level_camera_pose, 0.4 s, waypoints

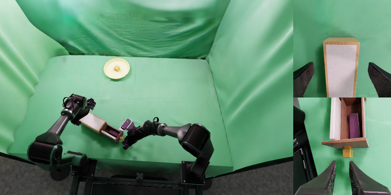R -103 969 259, -61 79 -6, 43 40 81, 23. L -332 921 387, -9 100 2, 49 2 87, 99. Camera 1019, 1 88 48, 100 -1 0
R474742315439579494543540581023 L417730347491600502549502587099

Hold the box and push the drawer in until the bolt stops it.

R475746315439579494544540581024 L417730347491600502549502587100
